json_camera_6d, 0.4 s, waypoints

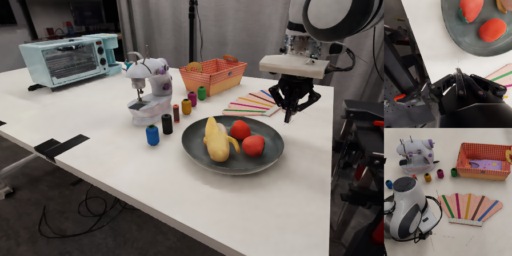R 267 -28 592, 4 87 49, -75 -30 59, 1. Camera 320, -3 -87 -49
{"arm": {"position": [0.267, -0.028, 0.592], "rotation": [-0.662, 0.393, -0.639, -0.749, -0.303, 0.590], "gripper": 0.001}}

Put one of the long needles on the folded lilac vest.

{"arm": {"position": [0.269, -0.032, 0.585], "rotation": [-0.660, 0.389, -0.643, -0.750, -0.303, 0.588], "gripper": 0.000}}
